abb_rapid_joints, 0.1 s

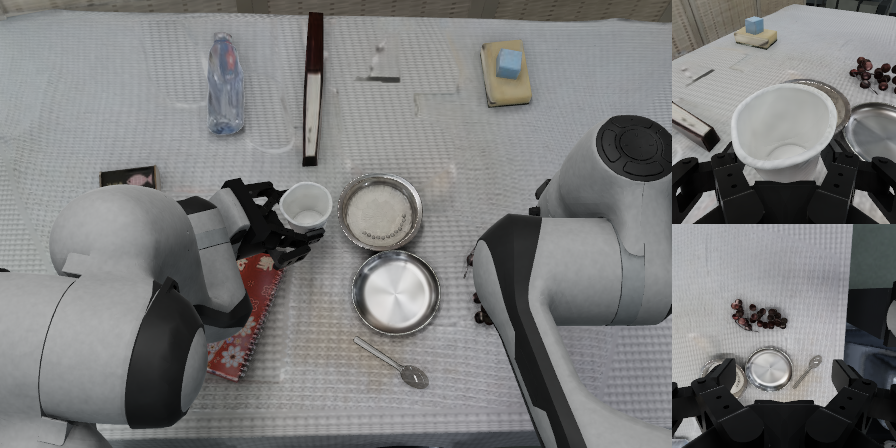R joints 1 -41 0 -153 1 113 46, 335 -242 322, 2 2 -100, -100 1 -2, 85. L joints -13 15 3 -145 -117 132 114, 481 55 94, 43 -74 -52, -87 -50 0, 63. Camera 19 5 1285, 35 0 -94, 1 -100 0
T_ROB_R: MoveAbsJ [0.9,-41.0,0.1,-152.5,0.9,112.6,46.0], vmax, fine, tool0;
T_ROB_R: g_MoveTo 85.0;
T_ROB_L: MoveAbsJ [-12.7,15.4,3.4,-144.9,-117.0,131.7,113.9], vmax, fine, tool0;
T_ROB_L: g_MoveTo 63.1;

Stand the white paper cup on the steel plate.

T_ROB_L: MoveAbsJ [-14.9,10.5,1.5,-150.8,-121.5,133.3,116.1], vmax, fine, tool0;
T_ROB_L: g_MoveTo 63.0;
